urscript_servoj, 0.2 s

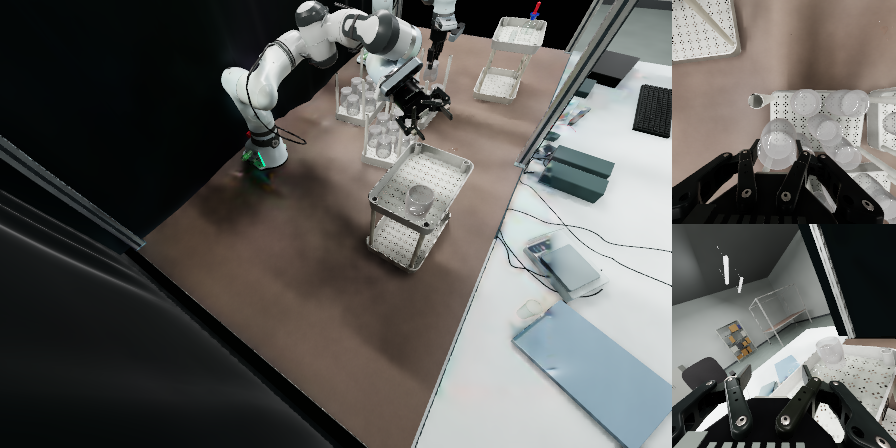R joints -98 -77 79 -104 -134 196 -124, 703 -490 395, 84 -52 -12, -51 -72 -47, 81. L joints 22 0 -54 -136 0 135 -31, 424 273 187, 1 0 -100, -2 -100 0, 60. Camera 854 -1148 861, -37 44 -82, 83 56 -7
servoj([-1.7188, -1.3469, 1.3827, -1.8116, -2.3376, 3.4190, -2.1607]) # right
rq_move(20) # right
servoj([0.3926, -0.0052, -0.9428, -2.3710, 0.0082, 2.3624, -0.5327]) # left
rq_move(83) # left

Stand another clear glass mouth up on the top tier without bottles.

servoj([-1.5812, -1.3018, 1.3928, -1.8923, -2.2596, 3.3441, -2.0583]) # right
rq_move(21) # right
servoj([0.3853, -0.1725, -0.9122, -2.2828, -0.1722, 2.1648, -0.3981]) # left
rq_move(198) # left
